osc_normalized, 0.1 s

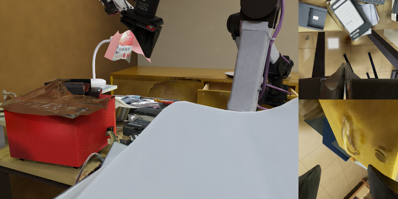R -133 -461 30, -7 -67 -73, -14 -72 68, 56. L 269 147 282, 38 -15 -91, 2 -99 17, 0. Camera 1 770 321, 37 -90 -24, -92 -39 0

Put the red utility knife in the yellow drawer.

[0.081, 0.006, 0.072, 0.038, -0.042, 0.019, -0.31, 0.005, -0.113, -0.037, -0.055, 0.017, 0.013, 1.00]
